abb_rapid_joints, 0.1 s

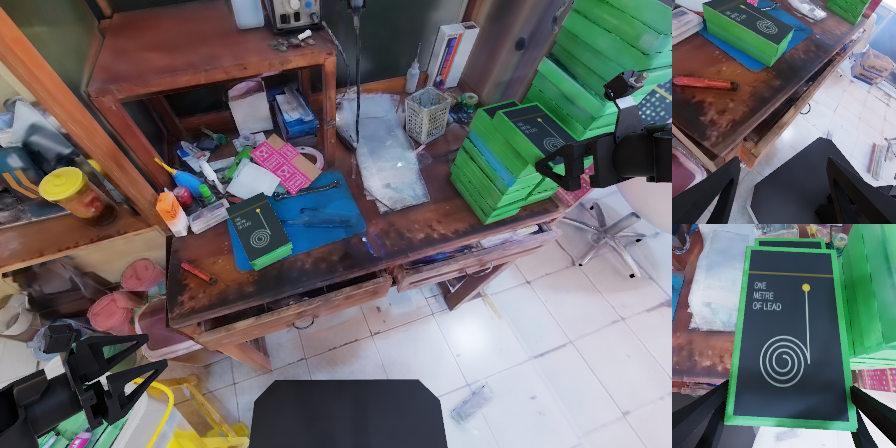R joints -24 65 37 -106 -65 -10 44, 561 -343 220, 63 22 -74, 33 -94 1, 85. L joints -39 -72 -24 102 53 -17 20, 293 320 84, 58 -64 -50, -58 -76 30, 68. Torso joints 20. Base. Camera 218 27 581, 53 1 -85, 0 -100 -1
T_ROB_R: MoveAbsJ [-23.7,64.9,36.8,-106.1,-65.2,-10.4,44.5], vmax, fine, tool0;
T_ROB_R: g_MoveTo 85.2;
T_ROB_L: MoveAbsJ [-38.5,-72.2,-24.0,102.1,52.8,-16.7,20.1], vmax, fine, tool0;
T_ROB_L: g_MoveTo 68.1;
Set_torso [20.0];
Set_base [0.0,0.0,0.0];

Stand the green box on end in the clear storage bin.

T_ROB_R: MoveAbsJ [-24.1,64.7,37.0,-105.9,-65.2,-10.4,44.5], vmax, fine, tool0;
T_ROB_R: g_MoveTo 76.6;
T_ROB_L: g_MoveTo 69.6;
